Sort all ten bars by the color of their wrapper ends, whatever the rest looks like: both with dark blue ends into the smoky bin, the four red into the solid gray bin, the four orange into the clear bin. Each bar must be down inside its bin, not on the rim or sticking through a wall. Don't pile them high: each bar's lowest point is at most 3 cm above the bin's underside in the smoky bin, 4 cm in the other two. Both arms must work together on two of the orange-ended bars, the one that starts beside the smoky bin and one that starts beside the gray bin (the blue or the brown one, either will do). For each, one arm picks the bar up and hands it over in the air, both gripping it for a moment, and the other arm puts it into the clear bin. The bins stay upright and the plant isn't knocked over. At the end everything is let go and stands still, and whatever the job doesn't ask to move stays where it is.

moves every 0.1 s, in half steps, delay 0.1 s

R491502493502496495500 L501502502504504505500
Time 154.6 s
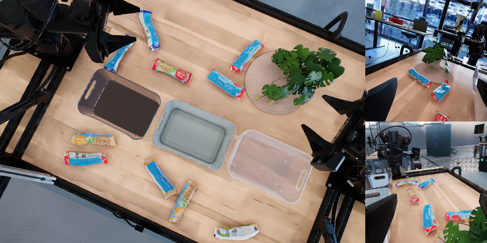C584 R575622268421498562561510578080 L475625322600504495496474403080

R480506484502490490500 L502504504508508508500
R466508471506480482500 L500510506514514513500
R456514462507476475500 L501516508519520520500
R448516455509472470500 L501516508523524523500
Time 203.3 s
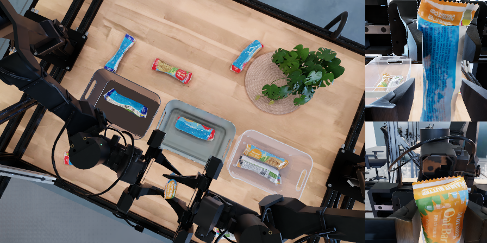C584 R493617230409502541541502591027 L498629232590507457457499410044

R549512488491500480490 L469502520498494510500
R557518491486500467490 L463504526496488517500
R559522501484500461490 L464508537494484522500
R560528509482500462490 L467510540492482523500
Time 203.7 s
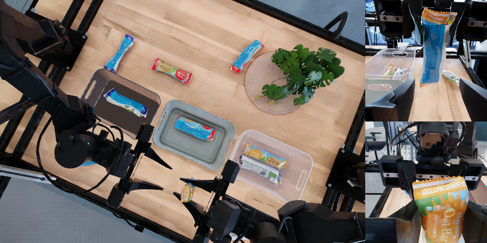C584 R502620228411519540541501591027 L491629236592512462462495408044

R559526512483500464490 L471512545493482525500
R557526513482498462490 L474514546493484525500
R557528513482498462490 L480514550491484525506
R560528514482500462490 L482514549491482525506
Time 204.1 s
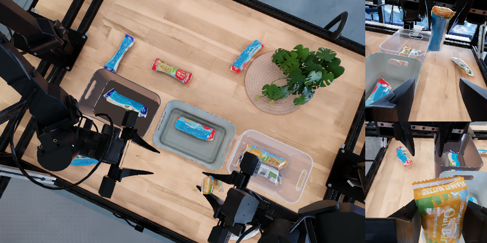C584 R514625231420547536542501591027 L486630245592526472475485404045

R559528510482500462490 L482514549493482525506
R557528513484500461490 L482512551492482523500
R559528512484500461490 L482512549492484523500
R559526512482500462490 L484510550493482525500
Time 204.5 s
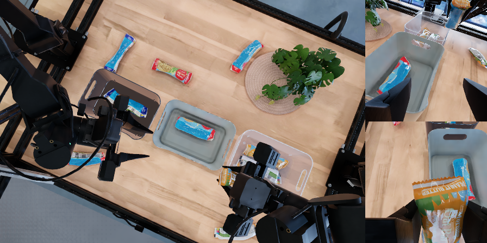C584 R526630234436571530542500591027 L482632255590540483491477403051

R559528512482500462490 L484512548493482525500
R557528513482500462490 L484512550491482525500
R557530513484498461490 L482512551493484525506
R557532511482498462490 L482512549493484525506
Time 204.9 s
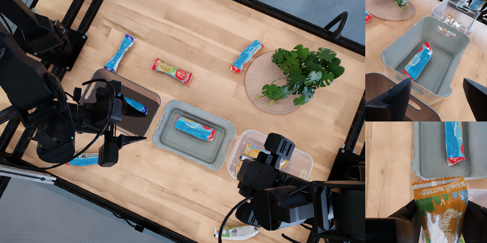C584 R538635237458588520543500590027 L478634265583555492509472404053

R554536510482500462490 L482512549492482523505
R552536510482500462490 L482512549492482523500
R545542509484498463490 L482512549491482525500
R538546508483498464490 L482510549491484525500
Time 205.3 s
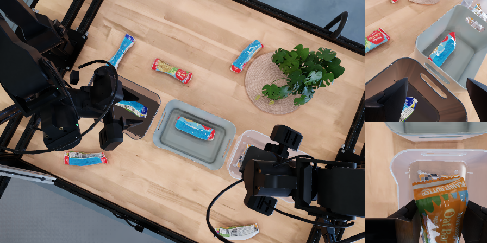C584 R548642239483598508544500590027 L475636275574567499526470408058

R522556501486500471490 L482512549493484525500
R511562500490500481490 L482514549493484525500
R504562498496500491490 L482512549493482525500
R500554500 L481510547492482523500
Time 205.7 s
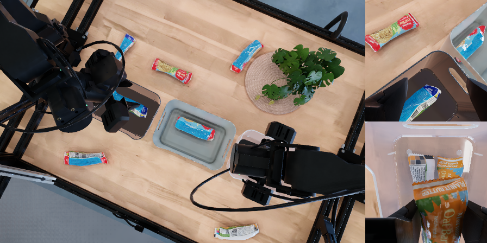C584 R552653240500600500543500590027 L471637285561579504542472414058

R500540500 L481510547492482523500
R500530500 L481512547491484525500
R500518500500500500514 L482512549491484525500
R500512500499500498514 L480512550493484525500
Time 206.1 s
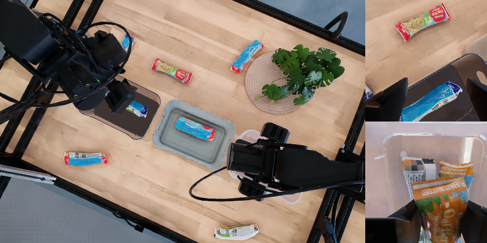C584 R552661240501600500543500590028 L468639294546589506557476422058

R500504500499500498512 L482512549493482525500
L482510549493482525500
L481510547493484525500
L481510547492484523500
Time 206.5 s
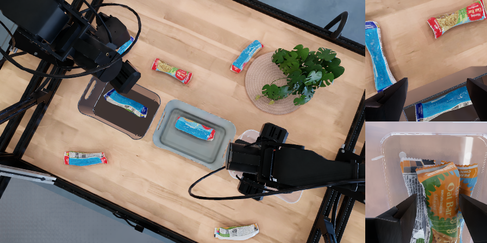C584 R552662240501600500543500590040 L464641304529596506571483431058

R500480500 L481510547492484523500
R502464499 L482510549491484525500
R500448500 L484508539493486520500
R500450500 L488506529495490515500
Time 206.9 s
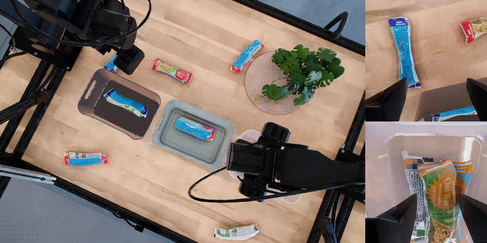C584 R552657240502600500543500590040 L461642313512599503580492441058

R497454499 L490506522497492512500
R499464498 L493504518496492510500
R500470500 L495502515499496507500
R500478500 L495502513499496507500
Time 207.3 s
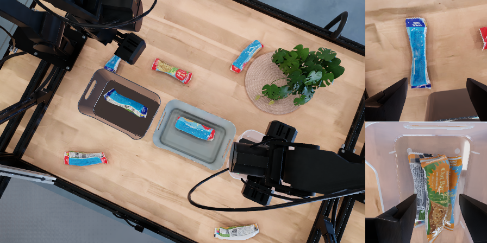C584 R552649240502600500543500590040 L459643318504600501584497446058

R500482500 L495502513497496508500
R500486500 L495502515497496508500
R498488501 L498502512498496505500
R498490501 L498502510
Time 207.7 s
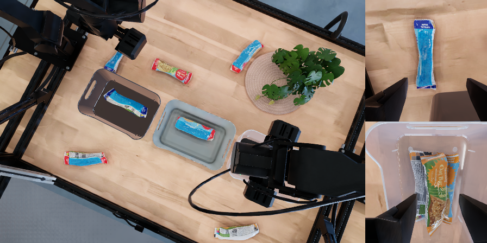C584 R552646240502600500543500590040 L458643320499600499586500448058

R498490501 L495502509500496504500
R500490500 L495502509498496505500
R500490500 L497502508
R500494500 L500502504
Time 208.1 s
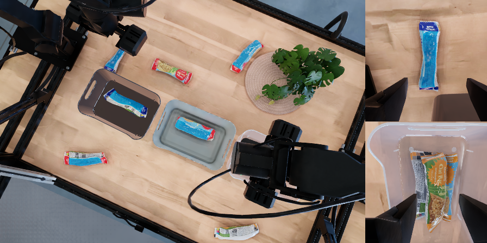C584 R552644240502600500543500590040 L458644322497600498587502451058

hold
hold
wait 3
R494498507501500502500 L498518501501500502508
R489496515502500504500 L497536503501500502508
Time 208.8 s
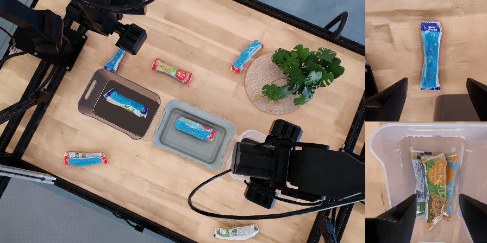C584 R552643240501600500543500590040 L457644322496600498587502451060

R484496524500500506500 L497556503500500500505
R479496528500498506500 L498568505
R480496526 L497564503
R473494538499498507507 L499558503
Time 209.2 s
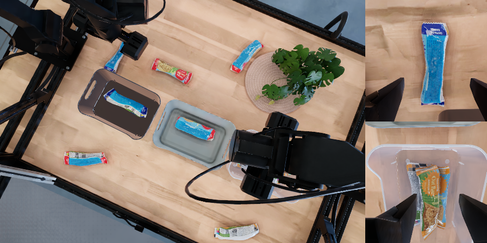C584 R548642245497600500543501590040 L457655323496600498587502451066

R464494552500498511507 L500558500
R458494561501498513508 L500550500501498502483
R456494560499500513500 L500536500500498500483
R456494560499500513506 L500520500500500500460
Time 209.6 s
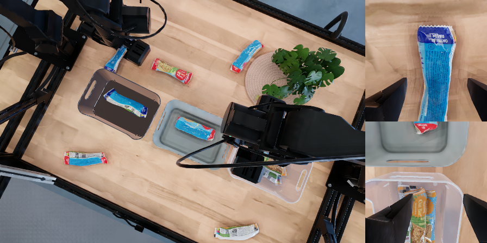C584 R541641255490600499542505591049 L457666323496600498587502451055

R456496560499498513500 L498510501500500500460
R458496559501498513506 L501504502500500500462
R456496560501498513500 L498502501500500500479
R456498560501498513506 L496502502501500502482
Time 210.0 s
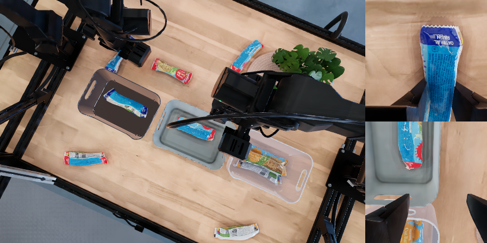C584 R532641267481598498541509591056 L457667323497600497587501451019

R456498560499498513500 L496502502501500502482
R458500559499498513500 L496502502501498502482
R456498560499498513500 L496502502
R456502560501498513500 L496486502
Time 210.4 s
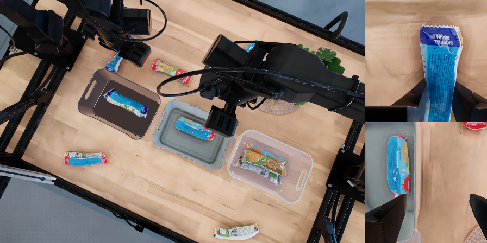C584 R523640279472596498539514591061 L457667323497600497587501451019

R456504560501498513500 L496470502
R462506553500498511500 L499446498
R464506548500500511500 L501432497
R473508538499500509500 L503438497
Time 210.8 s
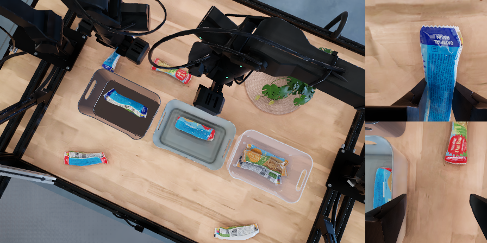C584 R515641290464593497537517591061 L457660323496600497587502451019

R473508533499498507500 L501442491
R476510532500498506500 L503446486
R478508529500500506500 L503452486
R484510524500500504500 L502462488
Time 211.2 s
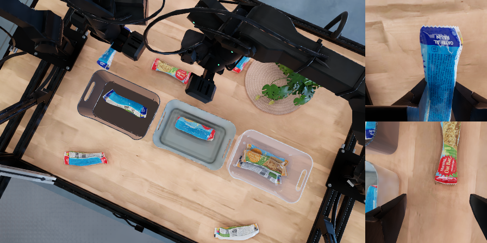C584 R510643297459591497536519591061 L457649321495600498587503451019

R491506515 L502478495
R492508512499498503500 L500486496
R488508514 L500488496
R489508515500500504500 L500486496
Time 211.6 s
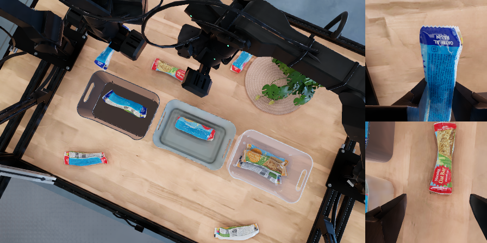C584 R508644300456590496535521591061 L457645319495600498587503451019

R492508512 L501488497
R492508508 L501492497
R494506507 L499494498
R494504507501498502500 L501494497
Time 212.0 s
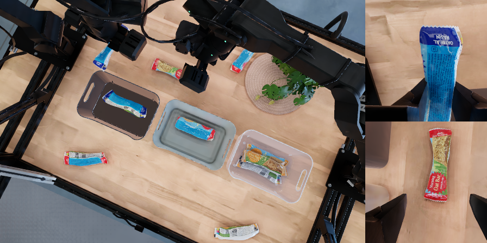C584 R506646303455589497535521591061 L457643319495600498587503451019

R495506509 L501492497
R495506509 L501492497
R495504504501500502500 L499496498
R498502501
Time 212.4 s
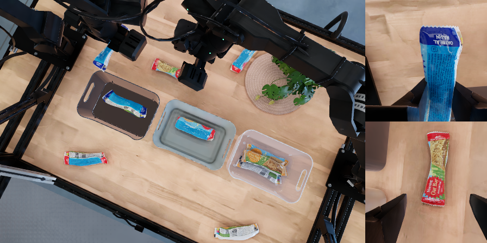C584 R505647304454589496534522591061 L458642318495600498587503451019

hold
hold
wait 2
L501498493500506500490
L500498485500514500490
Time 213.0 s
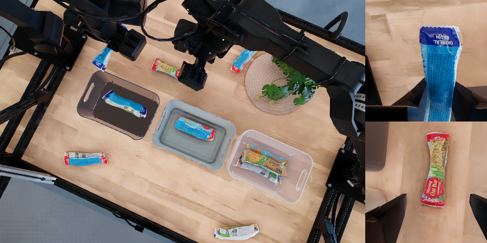C584 R505647304453588497534521592061 L457642318495600498587503451019

L501498471500526500490
L503498462500534500490
L503498455500538500490
L502498454500540500490
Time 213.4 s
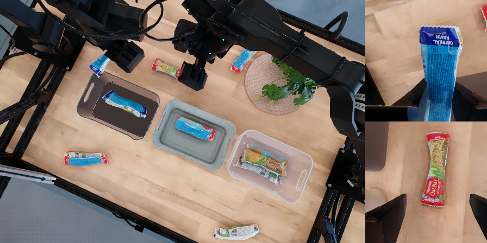C584 R505647304453588497534522592061 L458641312495600499577503436019

L504496453500540500490
L504496453500540500490
R499518498497500499500 L502498454500540500490
R500534496 L502498454500540500490
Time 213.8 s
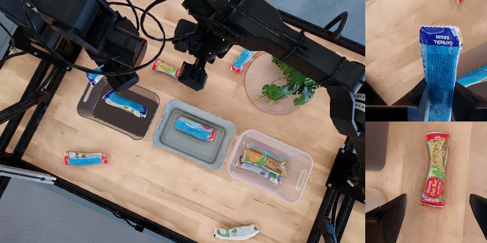C584 R505647304453588496534522591061 L459641303495600500556503417019

R492556492497502497500 L501498456500538500490
R482568493498502494500 L502498458500536500490
R484554494 L503500471500524500490
R482546499 L502500469500528500490
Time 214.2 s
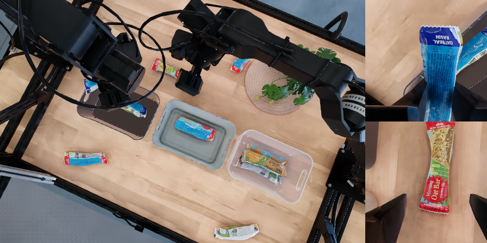C584 R503658303456589495535522591061 L459640295494600500533502406019

R478544499 L503500460500536500490
R480540498499500498487 L502500454500540500490
R482528499497500499487 L501502452500540500490
R489516500500500500460 L502506454500540500490
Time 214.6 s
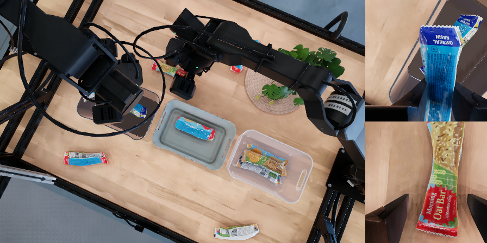C584 R500666302456590495535522591053 L460640287494600501510502401019

R496512500500502500460 L503508455500540500490
R498510501500500500464 L503512455500540500490
R500506500500500500474 L504516457500540500490
R499508498499500498474 L503530471500540500490
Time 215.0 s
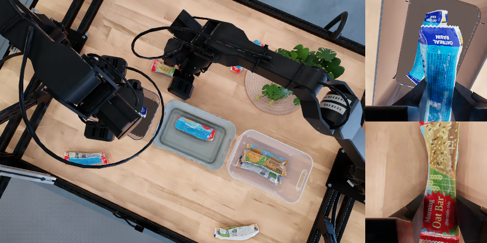C584 R499667302456590495536522591027 L460643278494600502483501401019

R502508499499500498474 L500542480500538500490
R502508499 L499560492500524500490
R501508497 L501570497500510500490
R510492498 L498564501
